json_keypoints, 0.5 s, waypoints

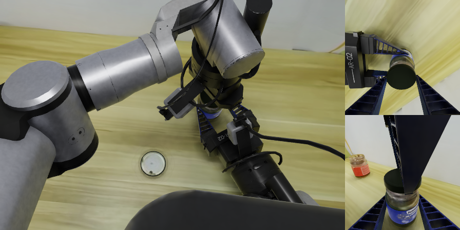R 424 -25 47, 81 57 -12, 57 -82 0, 57. L 423 -26 97, 0 -1 -100, 71 70 -1, 57. Camera 123 22 884, 30 4 -95, 12 -99 0
{"right": {"points": [326.5, -92.9, 61.2, 402.2, 6.8, 47.3, 446.2, -56.1, 47.4]}, "left": {"points": [423.4, -25.1, 217.4, 450.5, 1.1, 97.2, 396.1, -53.0, 97.6]}}

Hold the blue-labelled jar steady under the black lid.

{"right": {"points": [325.4, -91.4, 61.8, 406.4, 1.2, 46.8, 441.1, -49.9, 46.8]}, "left": {"points": [423.0, -23.8, 215.0, 444.8, -2.3, 94.9, 401.0, -45.9, 95.1]}}
